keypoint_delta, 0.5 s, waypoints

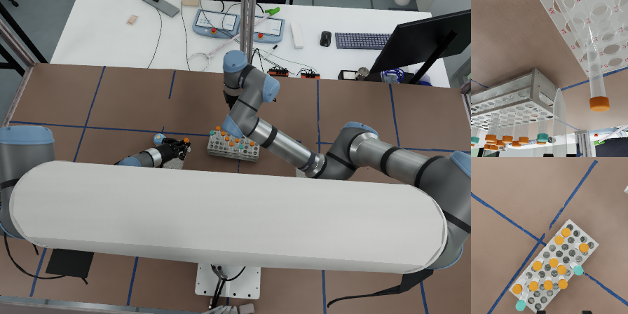R 1 1062 675, 0 100 -1, 51 -1 -86, 36. L -215 1211 618, 55 56 62, -75 1 66, 15. Camera 1394, 0 91 42, 100 0 0

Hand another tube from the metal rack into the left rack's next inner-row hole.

R500500500503501496498501504 L451506480500498501479499523
